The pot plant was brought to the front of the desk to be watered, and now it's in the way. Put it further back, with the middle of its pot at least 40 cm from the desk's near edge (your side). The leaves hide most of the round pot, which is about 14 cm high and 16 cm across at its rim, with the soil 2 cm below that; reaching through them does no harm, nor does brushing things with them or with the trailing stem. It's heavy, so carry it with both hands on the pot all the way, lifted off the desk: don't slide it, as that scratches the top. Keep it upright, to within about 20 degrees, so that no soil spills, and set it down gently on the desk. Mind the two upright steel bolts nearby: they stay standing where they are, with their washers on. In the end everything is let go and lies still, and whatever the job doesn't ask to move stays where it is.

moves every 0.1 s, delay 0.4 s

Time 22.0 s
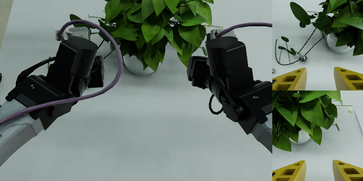C562 R541654354493562578599514498034 L471654355506561579599489501035

hold
R499498501
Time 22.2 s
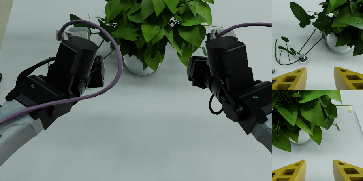C562 R541654354493562578599514498034 L471654355506561579599489501035

R499498501
R499498501
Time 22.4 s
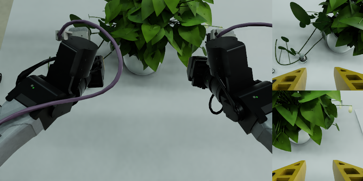C562 R541654354493562578599514498034 L471654355506561579599489501035

R500498501
R500498500
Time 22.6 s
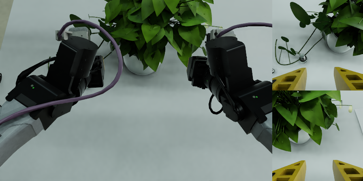C562 R541654354493562578599514498034 L471654355506561579599489501035

hold
hold
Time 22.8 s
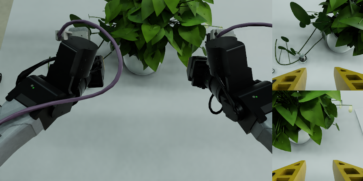C562 R541654354493562578599514498034 L471654355506561579599489502035

done
